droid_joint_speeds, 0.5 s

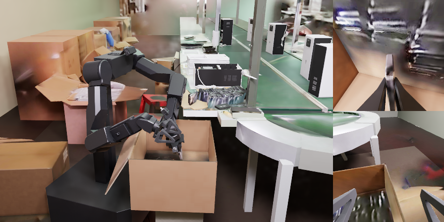R joints -10 20 -13 -108 -24 7 52, 488 -346 25, 94 2 -34, 2 -100 1, 99. L joints 70 9 -122 65 73 15 -76, 413 -59 -200, 17 36 -92, -93 -25 -27, 13. Camera 902 -1604 631, -32 88 -34, 94 34 0

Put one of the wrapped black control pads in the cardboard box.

[0.00, 0.00, 0.00, 0.00, 0.00, 0.00, 0.00, 0.01, -0.04, -0.02, 0.08, -0.01, -0.11, -0.03, -0.04, 0.76]
